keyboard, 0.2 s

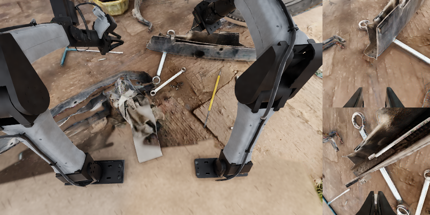R 141 400 482, -33 85 42, 59 53 -61, 5. L -169 439 452, 71 50 49, 48 16 -86, 24. Camera 598, 2 94 33, 100 -2 0

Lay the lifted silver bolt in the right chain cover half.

R> d1 f4 w5 k1 e4 j2 x5 L> a24 f6 w2 k2 e1 j3 z5
